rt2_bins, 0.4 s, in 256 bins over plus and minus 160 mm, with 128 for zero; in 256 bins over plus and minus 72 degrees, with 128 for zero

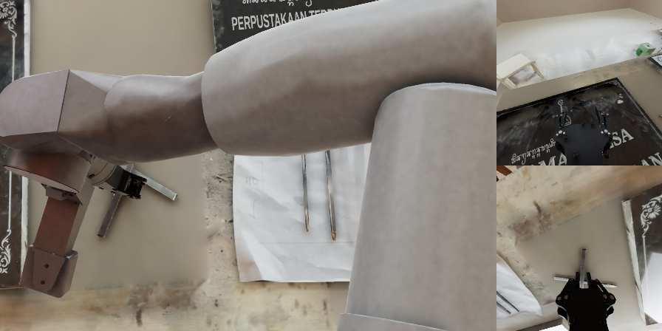R 320 -22 15, 4 -1 -100, 39 92 1, 17. L 475 342 138, 80 -20 -57, -26 -96 -2, 70. Camera 150 -172 757, 24 -3 -97, -6 -100 1

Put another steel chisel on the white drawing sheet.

0 128 128 128 128 128 128 255 128 128 128 128 128 128 0
